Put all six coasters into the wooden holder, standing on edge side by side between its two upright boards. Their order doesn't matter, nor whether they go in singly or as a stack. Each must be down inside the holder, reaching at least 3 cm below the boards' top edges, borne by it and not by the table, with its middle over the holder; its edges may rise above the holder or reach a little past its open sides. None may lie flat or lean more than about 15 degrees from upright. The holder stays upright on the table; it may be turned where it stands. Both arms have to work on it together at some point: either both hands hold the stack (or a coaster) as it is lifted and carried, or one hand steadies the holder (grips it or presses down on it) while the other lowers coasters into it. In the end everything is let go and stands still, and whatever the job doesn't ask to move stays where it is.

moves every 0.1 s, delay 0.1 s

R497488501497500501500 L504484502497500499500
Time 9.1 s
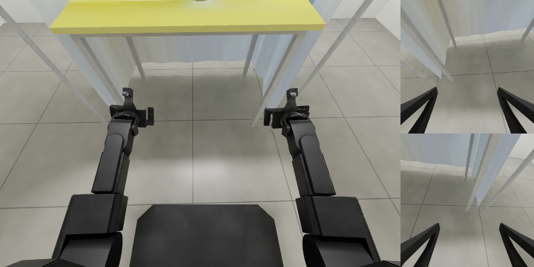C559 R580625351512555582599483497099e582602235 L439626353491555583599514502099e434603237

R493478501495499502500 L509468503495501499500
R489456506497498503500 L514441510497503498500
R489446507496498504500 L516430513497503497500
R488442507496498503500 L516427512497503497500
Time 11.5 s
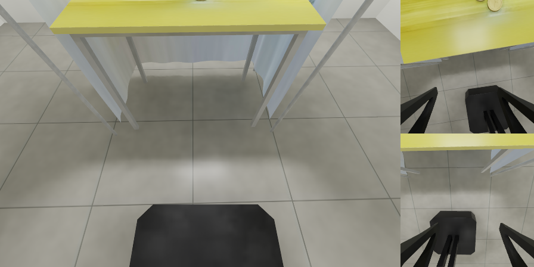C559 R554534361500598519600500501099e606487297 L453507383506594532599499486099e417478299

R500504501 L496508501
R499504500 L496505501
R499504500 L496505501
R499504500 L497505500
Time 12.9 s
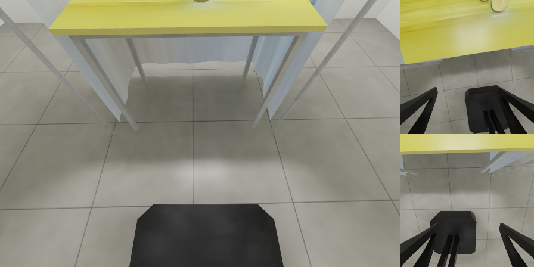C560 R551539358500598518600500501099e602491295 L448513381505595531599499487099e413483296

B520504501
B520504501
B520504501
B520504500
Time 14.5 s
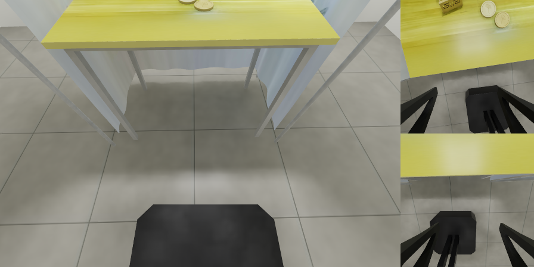C561 R554537362500598518600500500099e604489298 L452511386505595531599499486099e415481301

B521504501
B521504501
B520505501
B520505501
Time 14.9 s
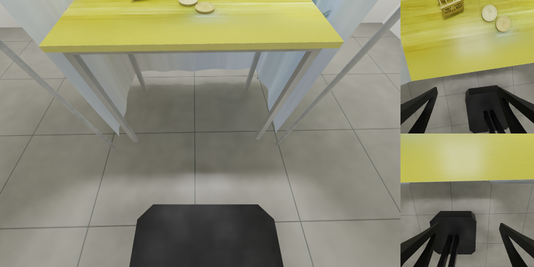C560 R552542362500598518600500500099e603494299 L450516385505595531599499487099e414486301

B520504500
B520504500
B520504501
B520504501
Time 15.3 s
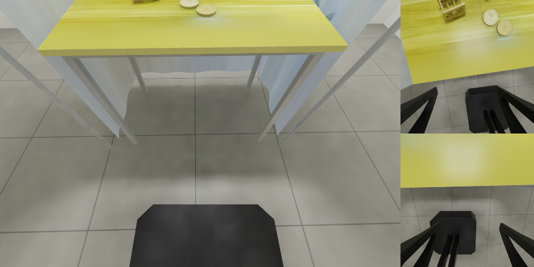C560 R554538361500598518600500501099e605491298 L451513384505595531599499487099e416482299

B520504501
B520504501
B521504501
B521504501
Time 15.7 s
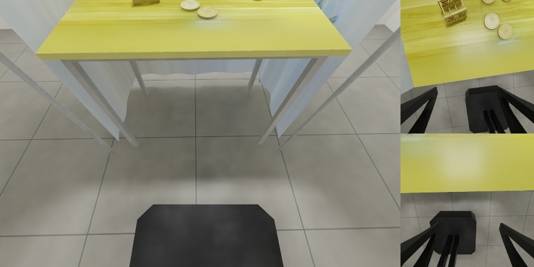C561 R554540360500598518600500500099e605493296 L452515383505595531599499487099e416484298

B521504501
B521504501
B520504501
B520504501
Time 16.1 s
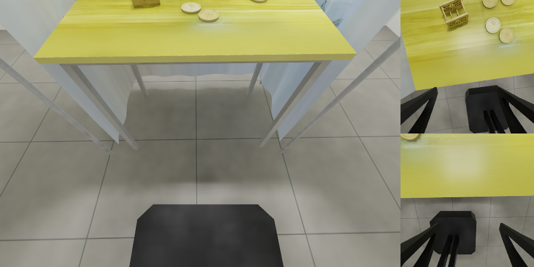C560 R555540360500598518600500500099e606492297 L453515384505595531599499486099e417484299

B520504501
B520504500
B520504501
B520504501
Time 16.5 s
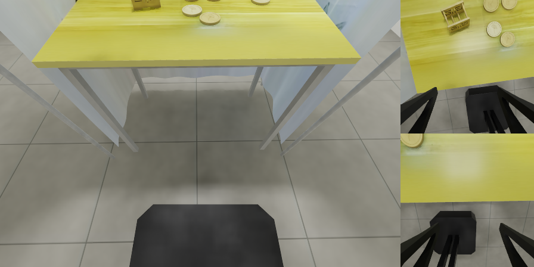C560 R555536366500598518600500501099e606489303 L452511388504595531599499488099e417480303

B520504501
B520504501
B520505501
B521505501
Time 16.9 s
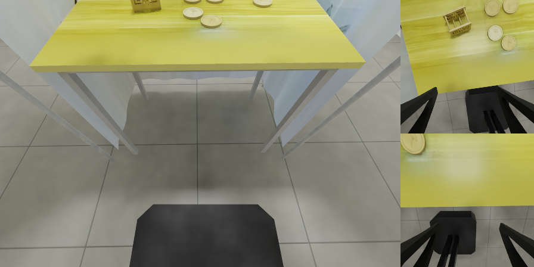C560 R554538360500598518600500500099e605491297 L451513384505595531599499487099e415482299

B521504501
B521504501
B521504501
B520504501
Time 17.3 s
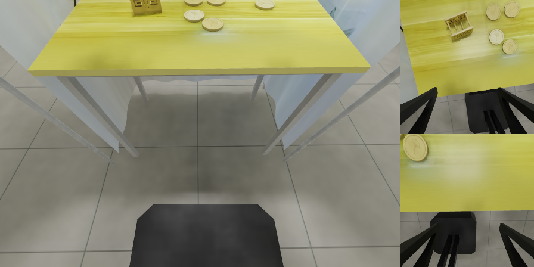C561 R554538360500598518600500501099e605490296 L451512382505595531599499487099e415482297

B520504500
B520504500
B520504501
B520504501
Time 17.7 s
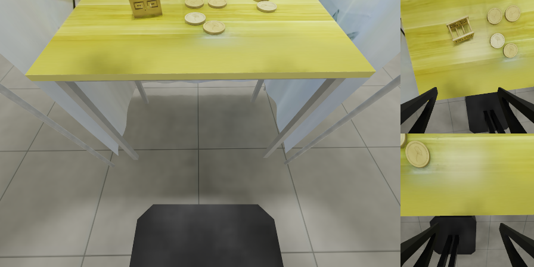C561 R551539357500598518600500500099e602492293 L448514380505595531599499487099e412483295

B520504501
B520504501
B520504501
B520504501
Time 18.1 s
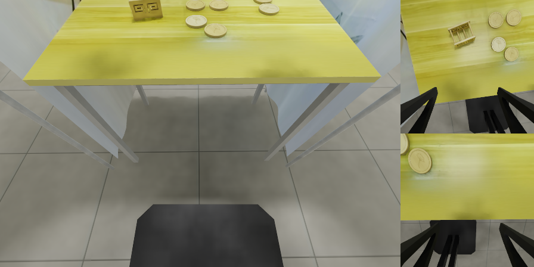C561 R554538360500598518600500500099e605490297 L451512383505595531599499487099e415482299

B520504501
B521504501
B521504501
B521504500
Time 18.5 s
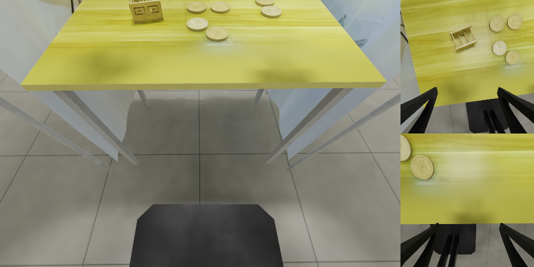C560 R554537360500598518600500501099e605489297 L451511383505595531599499487099e415481298

B521504501
B520504501
B520504501
B520505501
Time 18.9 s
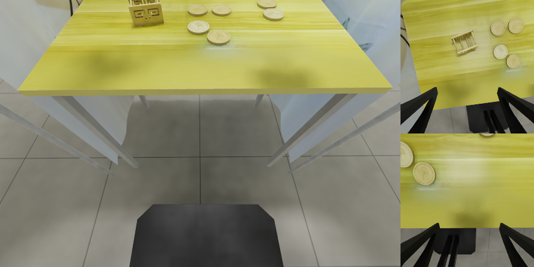C560 R551537361500598518600500500099e602490297 L449512384505595531599499486099e413481299

B520505501
B520505501
B520504501
B520504501
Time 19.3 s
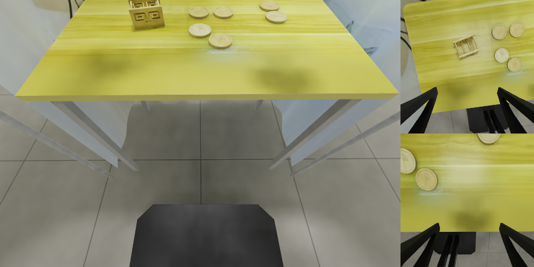C561 R553540360500598518600500501099e605492297 L451514382505595531599499487099e415484298

B520504501
B521504500
B521504500
B521504501
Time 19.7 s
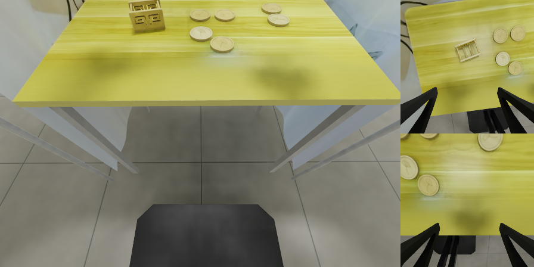C560 R553539362500598518600500501099e604491299 L450513384505595531599499487099e415482299

B515503501
B510503501
B505502500
hold
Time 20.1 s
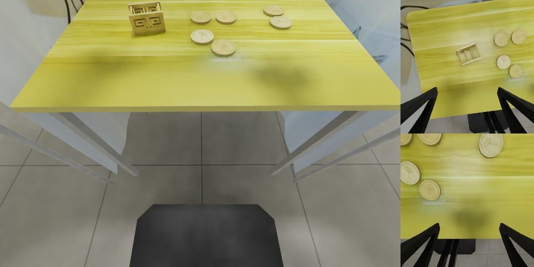C560 R552538358500598518600500501099e603491295 L449513380504595531599499488099e414482294

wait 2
R505506509503500500500
R511512518505500500500
R516521523505501500500
R519523526506502501500e503507501
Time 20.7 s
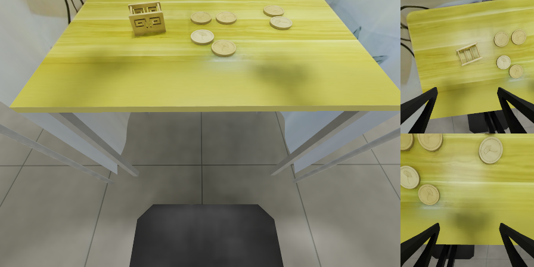C560 R554543363501597523600499503099e603493296 L449513380504595531599499488099e414482294

R517517522505502501500e502501499
R521515522506502499500
R519514526508502500500
R519519521505503500500
